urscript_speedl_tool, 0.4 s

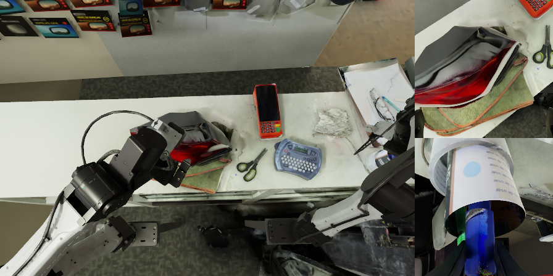R 596 763 187, 44 84 -32, 72 -12 68, 22. L -101 608 160, 33 80 50, 83 1 -55, 98. Camera 890, -1 95 31, 100 1 0

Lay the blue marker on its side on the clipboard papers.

speedl(in_tool([-0.066, 0.000, -0.083, 0.00, 0.01, -0.06]), a=5) # right
rq_move(225) # right
speedl(in_tool([0.000, 0.000, 0.000, 0.00, 0.00, 0.00]), a=5) # left
rq_move(1) # left
